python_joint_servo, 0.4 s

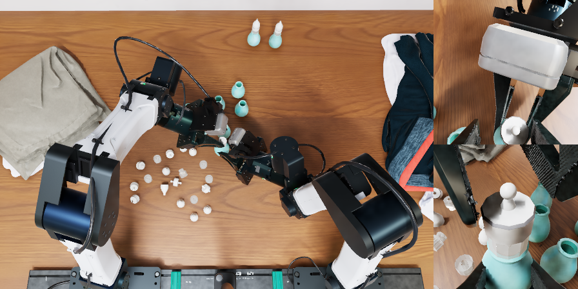R joints 28 108 24 60 -30 -11, 306 6 69, 47 80 -36, 86 -51 -2, 27. L joints -16 109 73 -45 54 79, 315 16 132, -13 -80 -59, -98 17 -2, 38. Camera 24 30 908, 33 -1 -94, 0 -100 1
right.servo_j([0.484, 1.884, 0.422, 1.044, -0.517, -0.195])
right.gripper.move(0.027)
left.servo_j([-0.280, 1.899, 1.276, -0.785, 0.938, 1.386])
left.gripper.move(0.038)

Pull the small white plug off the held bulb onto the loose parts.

right.gripper.move(0.016)
left.servo_j([-0.291, 1.897, 1.263, -0.774, 0.957, 1.382])
left.gripper.move(0.039)
